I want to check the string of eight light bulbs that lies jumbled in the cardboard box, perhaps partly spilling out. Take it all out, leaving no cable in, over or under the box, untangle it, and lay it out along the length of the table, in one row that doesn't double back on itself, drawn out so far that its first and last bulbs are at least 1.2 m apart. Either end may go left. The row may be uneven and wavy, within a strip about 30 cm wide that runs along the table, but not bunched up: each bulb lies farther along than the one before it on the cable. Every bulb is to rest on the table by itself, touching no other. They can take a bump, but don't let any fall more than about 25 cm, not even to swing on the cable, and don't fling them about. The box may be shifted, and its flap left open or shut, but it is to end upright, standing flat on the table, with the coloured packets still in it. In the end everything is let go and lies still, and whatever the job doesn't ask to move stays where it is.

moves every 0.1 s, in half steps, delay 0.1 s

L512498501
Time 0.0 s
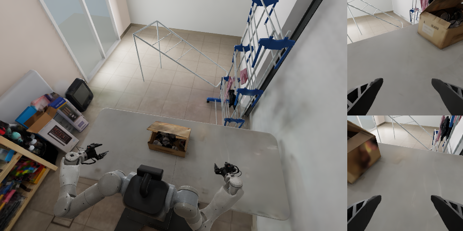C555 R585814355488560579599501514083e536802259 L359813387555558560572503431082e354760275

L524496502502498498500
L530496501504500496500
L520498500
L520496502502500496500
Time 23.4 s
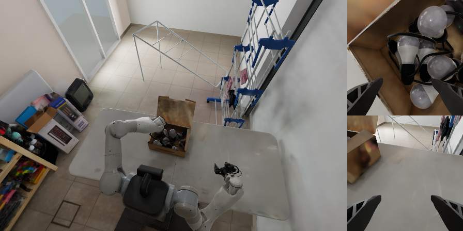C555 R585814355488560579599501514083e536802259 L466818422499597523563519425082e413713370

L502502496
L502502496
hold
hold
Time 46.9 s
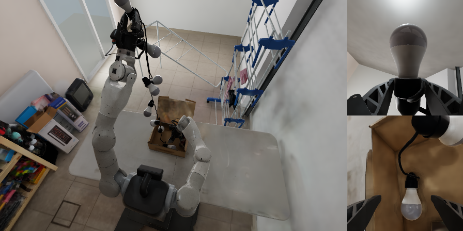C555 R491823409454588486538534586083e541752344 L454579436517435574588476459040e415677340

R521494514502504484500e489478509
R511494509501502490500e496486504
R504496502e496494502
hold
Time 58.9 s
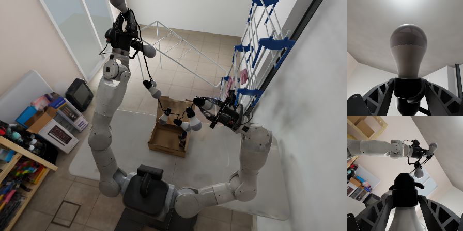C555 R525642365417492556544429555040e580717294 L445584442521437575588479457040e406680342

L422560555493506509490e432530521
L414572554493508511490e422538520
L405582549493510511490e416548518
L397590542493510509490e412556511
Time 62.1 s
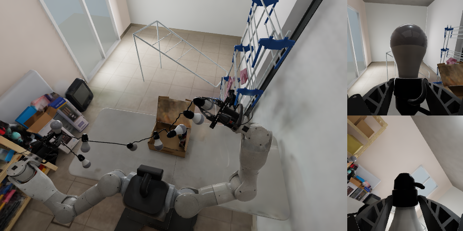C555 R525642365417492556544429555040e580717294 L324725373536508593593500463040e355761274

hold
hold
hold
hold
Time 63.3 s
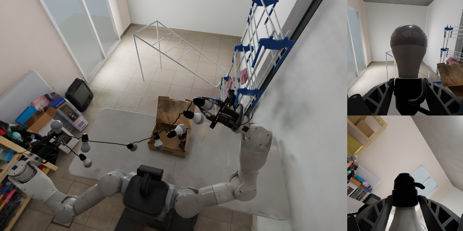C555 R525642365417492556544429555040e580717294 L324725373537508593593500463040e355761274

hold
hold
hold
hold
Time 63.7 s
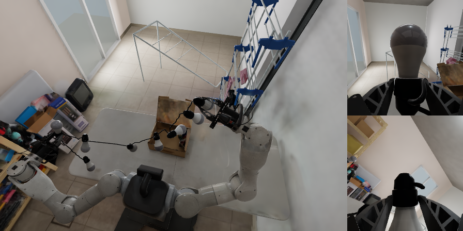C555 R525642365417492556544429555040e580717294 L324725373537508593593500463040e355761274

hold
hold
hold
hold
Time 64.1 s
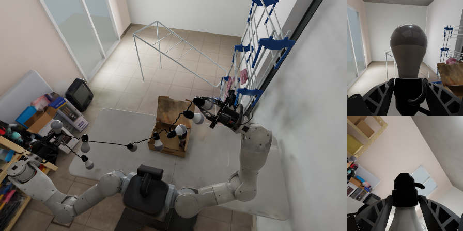C555 R525642365417492556544429555040e580717294 L324725373537508593593500463040e355761274

hold
hold
hold
hold
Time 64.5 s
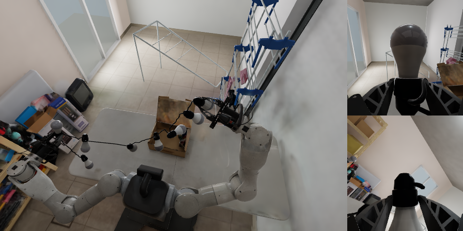C555 R525642365417492556544429555040e580717294 L324725373537508593593500463040e355761274

hold
hold
hold
hold
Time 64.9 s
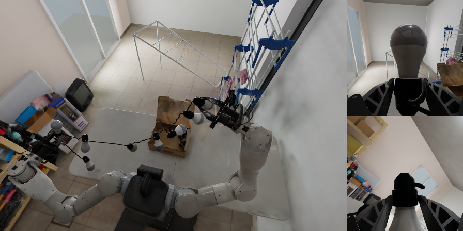C555 R525642365417492556544429555040e580717294 L324725373537508593593500463040e355761274

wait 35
L501502506498500500490e498498500
L508508521494500501490e496494502
L520518542492500501490e493490505
L534528564488502501490e491486509
L545544577484504502490e487480513
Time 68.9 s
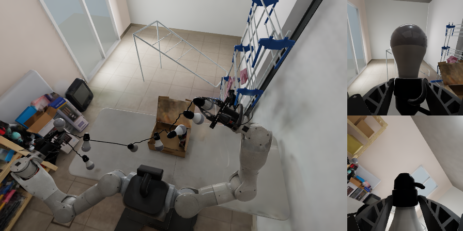C555 R525642365417492556544429555040e580717294 L327729381536513592593498464040e354759275

L558558588480506502490e486476515
L567576591476504502490e484474519
L581594590472504501490e484472521
L592614581468506501490e484472523
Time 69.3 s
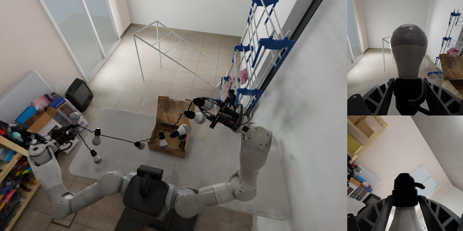C555 R525642365417492556544429555040e580717294 L340743400538528588593493463040e351754279

L602634568466506503490e485472527
L608648549463506504490e485472527
L614662527459506504490e487472529
L614672501457504504490e487474531
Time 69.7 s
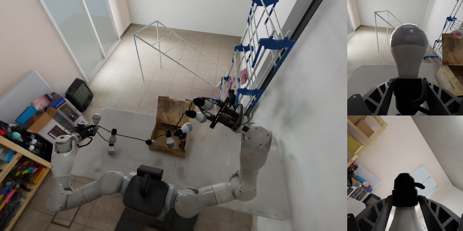C555 R525642365417492556544429555040e580717294 L361774411539551576592484464040e348748284

L611674473455504506490e489478531
L608672446455506508490e491480531
L602660424455508508490e493482531
L590648404455506510490e493484531
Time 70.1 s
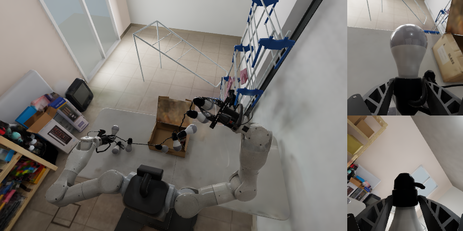C555 R525642365417492556544429555040e580717294 L382809401537575555592477468040e346744290

L579632393459506510490e495486528
L568614384461508510490e495488526
L555592387465508511490e498490524
L544572396471508509490e498494520
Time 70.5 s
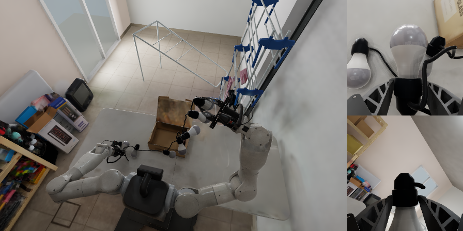C555 R525642365417492556544429555040e580717294 L396833379532590530593476472040e345741296

L533554411475508508490e498496516
L523536432481506504490e499496512
L514520459490504503490e499498506
L508510479e500498504
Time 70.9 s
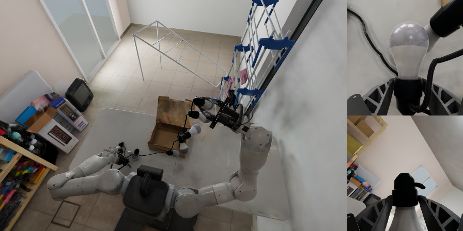C555 R525642365417492556544429555040e580717294 L400841365529594517593476471040e345740298

L505502492
hold
hold
hold
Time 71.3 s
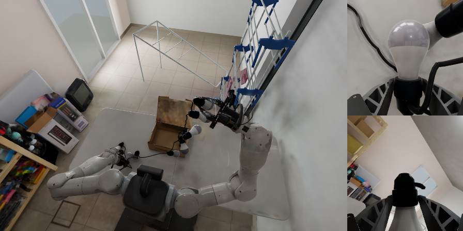C555 R525642365417492556544429555040e580717294 L401841365529594516593476471040e345740299

hold
hold
R510500503500502498490e500498498
R535506515502512498490e503500490
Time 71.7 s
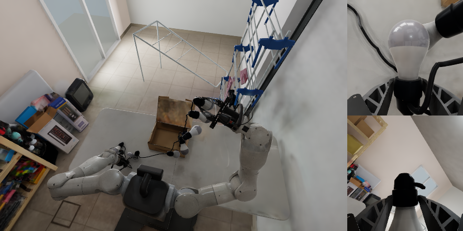C555 R526642365417493556543428555040e580717293 L401841365529594516593476471040e345740299

R569510531504524496490e506506479
R606520543507536493490e507508467
R644530544507544491490e510514455
R683544540507554491490e511520447
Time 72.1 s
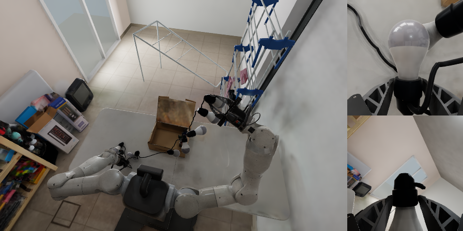C555 R547647373433494574551424540040e582719287 L401841364529594516593476471040e345740299

R716564527505560488490e510528441
R742588508500562484490e508534437
R763616486494564483490e506540436
R769648458485564484490e502550438
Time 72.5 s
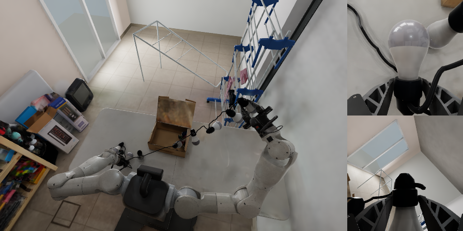C555 R597665376472500596553417515040e583726275 L401841364529594516593476471040e345740299

R764684432477560486490e500560440
R742720409471554487490e496568443
R714756392463546490490e491576449
R613656435476524498490e493546473
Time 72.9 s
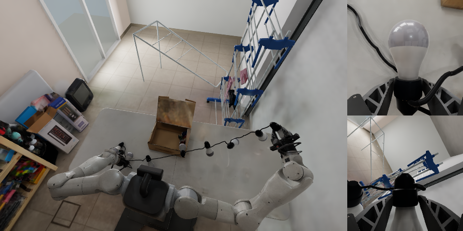C555 R643704361509519598548413512040e583737264 L401841364529594516593476471040e345740299

R585664434476518500490e492548481
R591738409462518496490e484566476
R566688426473514505490e488552481
R530678439471506505490e487548489
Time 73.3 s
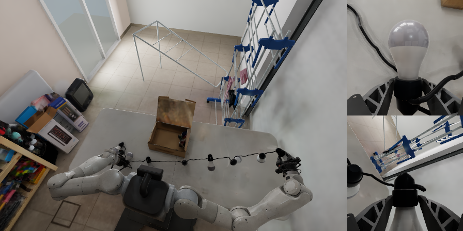C555 R665751343524542587552418526040e580751259 L401841364529594516593476471040e345740299

R515736425460500502490e481562490
R495798409454500514490e473578491
R461762430458490514490e474570499
R441722448464484515490e477560506
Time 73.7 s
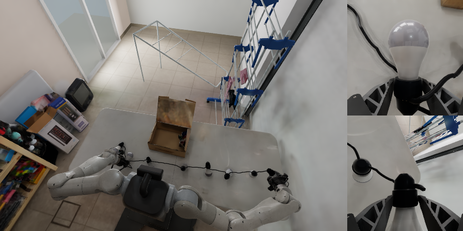C555 R663803326519568571553432551040e576763257 L401841364529594516593476471040e345740299

R432688459471484513490e477550508
R433648469475484512490e479542506
R446608477481486510490e487530507
R469558489489492505490e493516505
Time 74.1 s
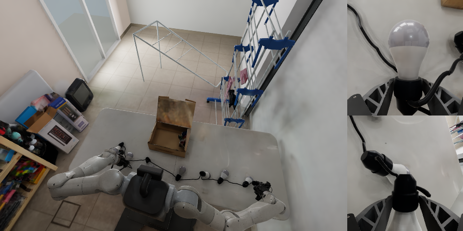C555 R651835319505581558551448568040e572772258 L401841364529594516593476471040e345740299

R488520497e496506502
R498502502
hold
hold
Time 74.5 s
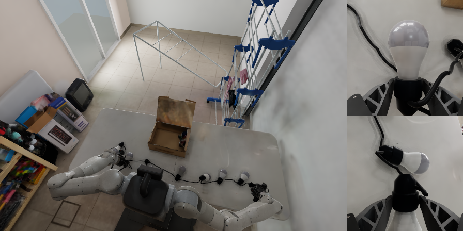C555 R649838319504582557551449569040e571773259 L401841364529594516593476471040e345740299

hold
R508508499500502498490 L498508502
R518516498500506496490 L496514502
R520518496500506496490 L496516500
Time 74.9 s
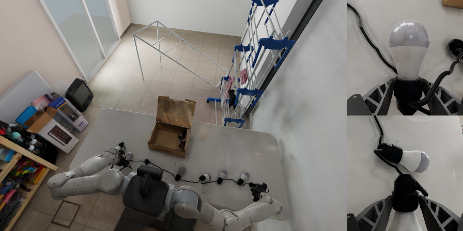C555 R651839318507582557551448568040e571774259 L400842365529594516593476471040e345740300

R518514498500506496490 L498514500
R516512498 L498514500498500502490
R514510497502504498490 L498512500
R512508499 L500508500
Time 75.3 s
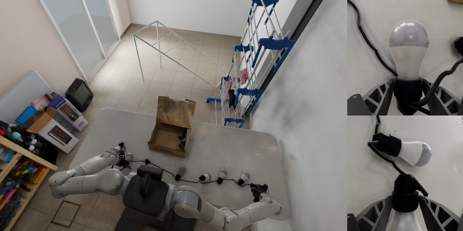C555 R655842318511581558552446566040e572774262 L399845365528595515593477471040e344740302

R510508499500502498490 L500508500
R512508499500504496490 L500508502
R512506499 L498508500
R508508497500502498490e506490503 L498508500
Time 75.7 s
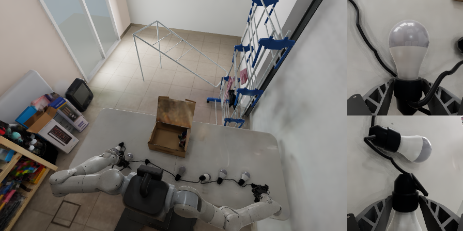C555 R657844317513580558553445565040e573773263 L399847365528595515593477471040e344740303

R510506499e506490501 L500508500
R509510493498502500490 L500506500
R506506497500504498490 L500506500
R506504499 L500506500
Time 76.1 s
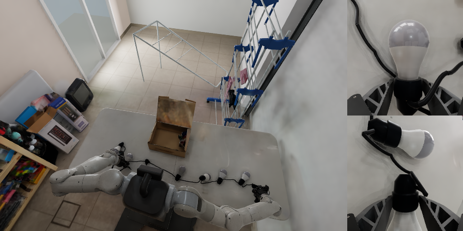C555 R659845317516580558553444563040e574772264 L399848365528595515593477471040e344741304

R506506499 L500504500
R506506499498502500490 L500504500
R508502499 L500506500500500502490
R508504499500502498490 L500506500
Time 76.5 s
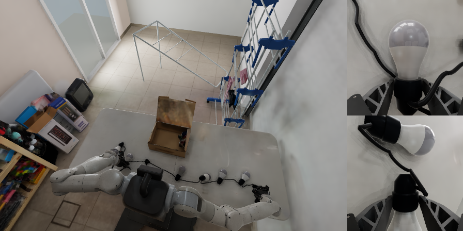C555 R660846317517580557554444563040e574772265 L398849365528595515593477471040e344741305

R508504499 L502506498
R508504499500502498490 L500506498
R508504499 L500506500
R506502499
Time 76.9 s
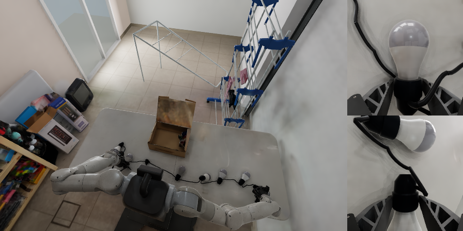C555 R661848316519580557554443562040e574772267 L398850365527595515593478471040e344741306

hold
hold
hold
hold
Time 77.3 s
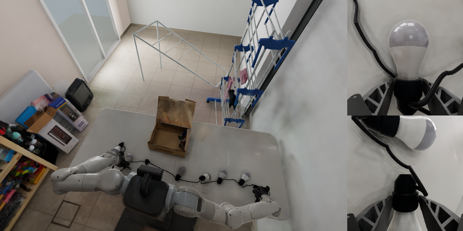C555 R661848316519580557554443562040e575772267 L398850365527595515593478471040e344741306

R502498500500502498540 L502500498500500500539
R502498500500502496540 L502500498500500500539
R495486491502500498533 L498488496500500500532
R492472481500500500513 L496474496498502500512
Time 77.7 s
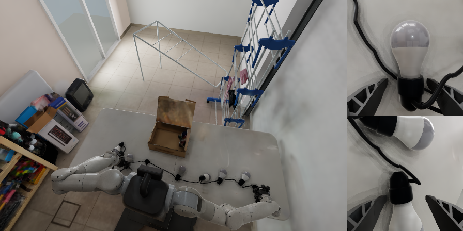C555 R662847317520579558553442561071e574772265 L398850365527595515593478471071e344741305

R487444467 L494460499
R480424460 L492452501
R463412470493510505500 L490442503502498500500
R445406489491522513500 L487436507504496500500
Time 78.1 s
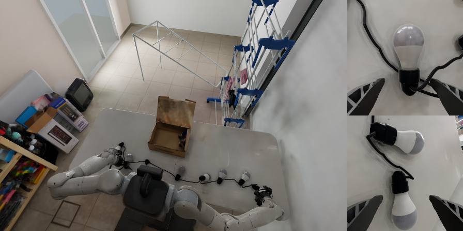C555 R658835311519580557556444561078e570771253 L396842364527595513593478471077e345740299

R455426504493516509500 L491454511504494500500
R476456504496508504500e490490475 L497476512502494500500e500480500
R480474500498506504500 L497484510502494500500e499476510
R480474498496506504500 L495488506500496502500
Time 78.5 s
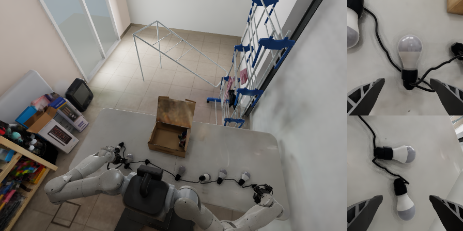C555 R650823311519584551566451556078e566771245 L394834366526595516595479476077e345738294

R482474500498506504500 L495486508500494502500
R482472502498506504500 L495484510502494502500
R480474500496508504500 L497482510502494500500
R480474502498506504500 L497484510502494500500e500484502
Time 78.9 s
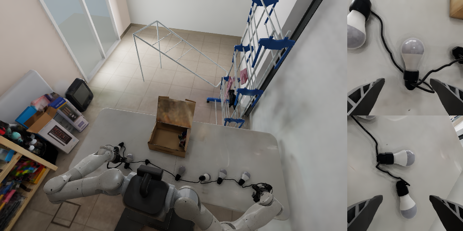C555 R647818311519586548571454554078e565770243 L393832367524596517596480480077e345736294

R480474500498506504500e498480480 L495484512502494502500e499480506
R482474498498508504500e500474478 L495488508500494502500
R482474498496506504500 L495486510502494500500
R480474500496506504500 L495486512502494500500
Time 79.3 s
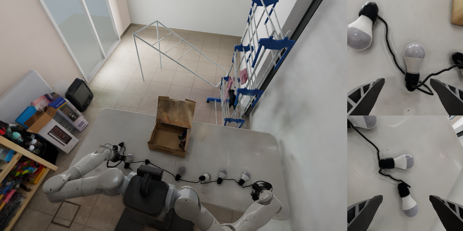C555 R643813311518587546575458551078e565767241 L391829369522596519597480484077e345734294

R480472504496506504500 L495484512502494502500
R480472502496506504500e502472484 L495484512502494502500e499484506
R480472502496506504500e502468482 L497484512502494500500e499482506
R480476498496506504500 L495488508500494502500
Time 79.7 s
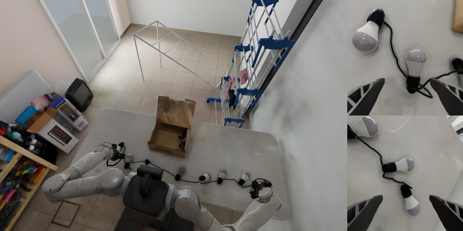C555 R640808312517589543579461548078e566764239 L390826371521596521598481489077e345733294

R480474502496506504500 L495486510502494502500
R480474502496506504500 L497486512502494500500
R480472504498506504500e502466484 L495486512502494500500
R480474502498506504500e502460482 L493484513502494502500
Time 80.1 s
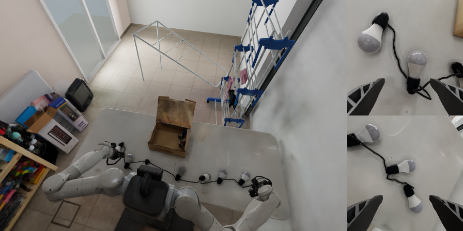C555 R637804312516590541582465546078e566762238 L389824373519596522598482493077e345732295

R480476498494506501500 L493484513502492502500e501486508
R478476500494506503500 L493484513502494502500e501484508
R478474502496506504500 L493488509500494502500
R480474502496506504500e503464488 L493488511500494502500
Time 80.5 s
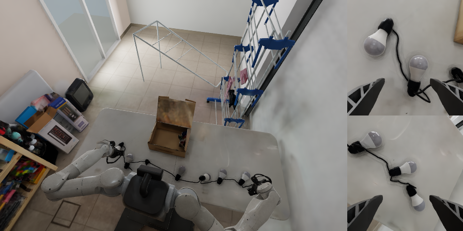C555 R633799313515591538585469542078e567756237 L388821375517596523599483498077e345730296

R478474502496506504500e503458486 L493488511502494502500
R478476500494506503500 L493486511502494500500
R478476502496506504500 L493484511502494500500
R478476504498506504500 L491484513502492502500
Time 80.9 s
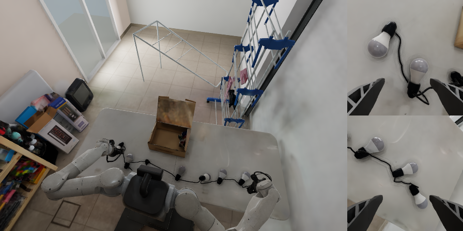C555 R629794313514593535588473538078e568750236 L387819377515596524599484502077e345730296

R478476502496506504500e501460492 L493484513502492502500
R478474502496506504500e503452492 L492484515502494502500
R480476500494506503500 L493486513502494502500e501488508
R478478502496506504500 L495486514502494500500e501488508
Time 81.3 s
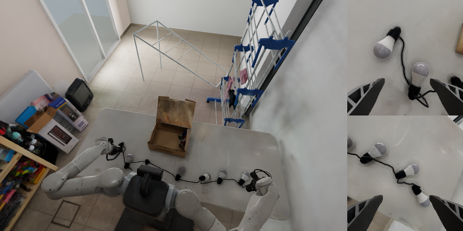C555 R626789313512594533591476534078e568745235 L385816380512596526599485507077e345730297

R478476504496504504500 L495488510500494500500
R478476502496504504500e500462496 L493488511500494502500
R478476504496506504500e500454496 L493488511502494502500
R478480498494506503500 L493488509502494502500
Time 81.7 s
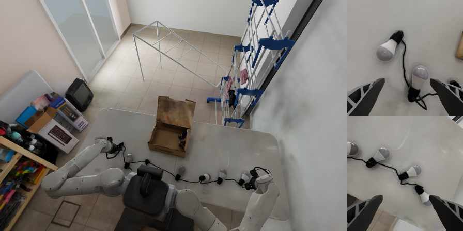C555 R623784314511595531593480530078e569741235 L384814382511596527598486511077e345729298

R476478502493506505500 L495488510502494502500
R476476504496506504500 L495486512502494500500
R477476506496506504500e498462500 L495486512500494500500
R478478504496506504500e498454500 L493486511502494502500
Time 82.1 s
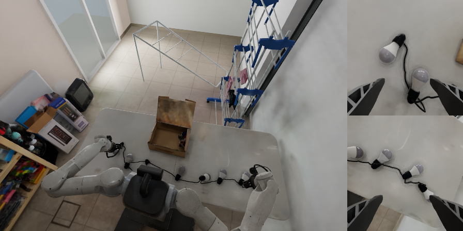C555 R619780315509595529595483527078e569738236 L383812383509596527598486515077e345729298

R480480498494506503500 L495488512502496502500
R478480500494506503500 L497488510502496500500
R478480502496504504500 L497488510502496500500
R480482504496504504500e496464500 L495490508500496500500
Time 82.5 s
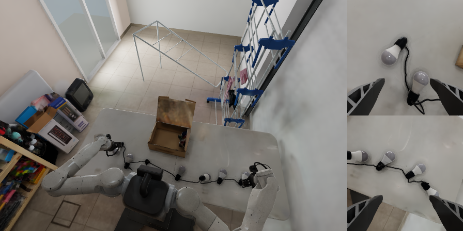C555 R616775315507596526597487522078e569731236 L382809385507596528597487519077e345729299

R482484502496504502500e494458499 L495490508500496500500
R486488497494504501500 L495492508
R484490500 L497492508502496502500
R486490501496502502500 L497492506
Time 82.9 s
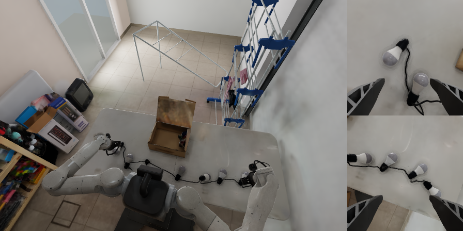C555 R613771315506597525597489520078e568726236 L381808386506596528597488522077e345729300

R486492501496504502500e492462501 L500492504
R486492503e490456501 L502494504502498500500
R488494497494502501500 L499494506
R488498499 L502494504
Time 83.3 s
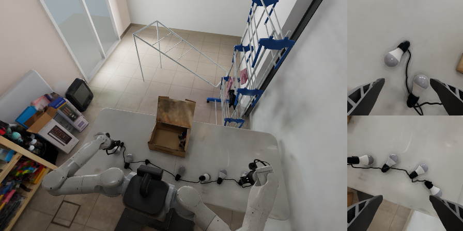C555 R612769315505597524598491518078e567721236 L381807387505596529597488523077e345730300

R490498501 L500494504
R488496501498502502500e490464501 L500494504500498500500
R488494501e486456503 L498494504
R492496495494502499500 L497494506
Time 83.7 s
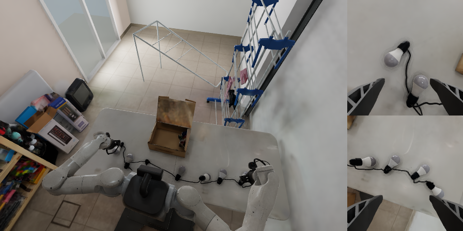C555 R611768316504597524598492517078e567718237 L381807387505596529596488524077e345730301

R488496499 L497494506502498500500
R488494501496502502500 L499492506
R486496501e489462507 L500492504500498500500
R488496501496502502500e485456509 L500492504500496500500
